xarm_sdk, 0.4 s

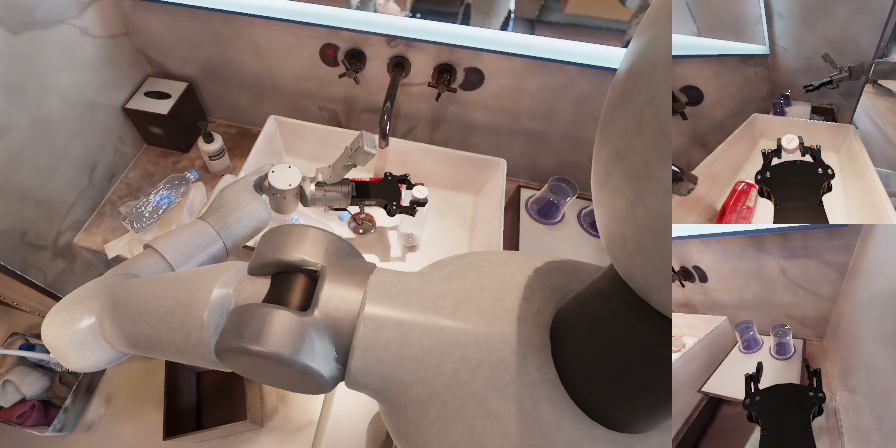R 356 -337 195, 93 22 -29, 23 -97 0, 71. L 352 113 235, 31 -94 -14, -95 -31 0, 30. Camera -95 159 804, 51 13 -85, 24 -97 -1
right.set_servo_cartesian([355.6, -337.3, 194.5, 179.9, -73.3, 13.1])
right.set_gripper_position(850)
left.set_servo_cartesian([352.5, 112.6, 234.6, -178.2, -81.9, -73.6])
left.set_gripper_position(364)

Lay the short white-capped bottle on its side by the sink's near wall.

left.set_servo_cartesian([347.6, 107.0, 237.3, -178.3, -73.7, -74.0])
left.set_gripper_position(0)
